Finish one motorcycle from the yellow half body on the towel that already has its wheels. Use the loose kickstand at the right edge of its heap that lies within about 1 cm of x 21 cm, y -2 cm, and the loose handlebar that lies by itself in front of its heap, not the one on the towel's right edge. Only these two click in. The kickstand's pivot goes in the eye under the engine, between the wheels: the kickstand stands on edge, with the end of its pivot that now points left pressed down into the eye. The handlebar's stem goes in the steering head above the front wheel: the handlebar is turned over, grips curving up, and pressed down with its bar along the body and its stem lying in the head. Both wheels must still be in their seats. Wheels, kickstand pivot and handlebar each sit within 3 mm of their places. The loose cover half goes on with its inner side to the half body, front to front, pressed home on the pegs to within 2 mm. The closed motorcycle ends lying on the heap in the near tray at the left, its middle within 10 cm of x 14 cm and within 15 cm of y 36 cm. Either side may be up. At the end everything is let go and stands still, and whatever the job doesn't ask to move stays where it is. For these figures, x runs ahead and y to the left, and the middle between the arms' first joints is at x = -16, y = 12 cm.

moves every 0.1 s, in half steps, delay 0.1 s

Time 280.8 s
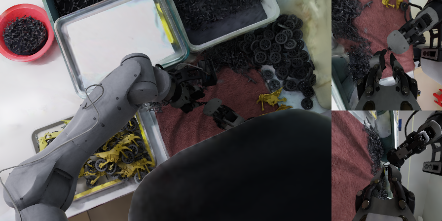C582 R526710290423520560494403524008e621643285 L524708291564577493522474406009e434653234

L503504497501500498491
L503502497501500498491
hold
R499500502500502500505
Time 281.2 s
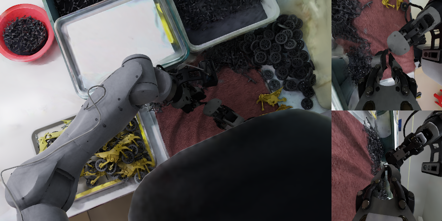C582 R526710290422520560494403524005e621643285 L524709291564576494522474406001e434653234

hold
R497500501500500500505
R498498499
R500498500502500501505
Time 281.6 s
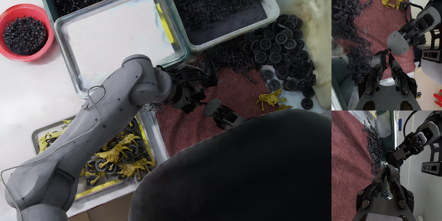C582 R526710290423520560494403524000e621643285 L524709291564576494522474406001e434653234

hold
hold
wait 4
R503500499
R508498496
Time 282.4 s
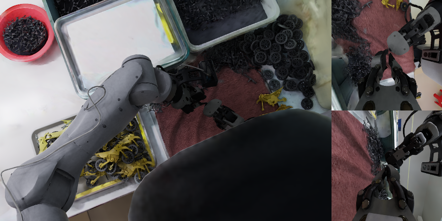C582 R526710290423519560494403524000e622643284 L524709291565576494522474406001e434653234

R520496486498500499514
R529494478498500499513
R539500477489502496510 L497502501
R546506484480502491500e550464471 L497502503
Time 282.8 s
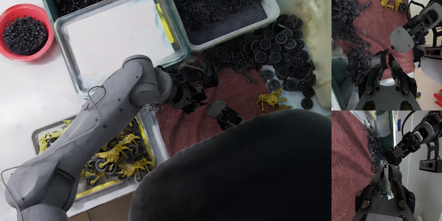C582 R530709288423520560494403525011e625641283 L524709290565576493521474406001e434653234

R540508501472502488540e555448470 L483492501499498502499
R536512519467506487540 L470480496501496503499
R532510524467506487540 L453488482506488506499
R530510523467504487536 L446502465509480510499
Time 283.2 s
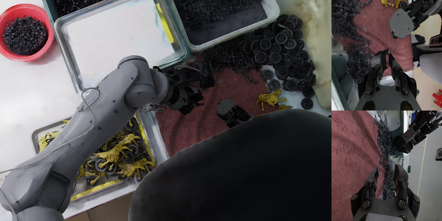C582 R538713288427543554485414548055e634631277 L519707289563577497526476406001e430653230

R520502517480502491524 L467508468507488504499
R523500518482504492512 L467508466507488504499
R533510513471506486500 L456510462508480507499
R526500517482506492500 L465510467504486506499
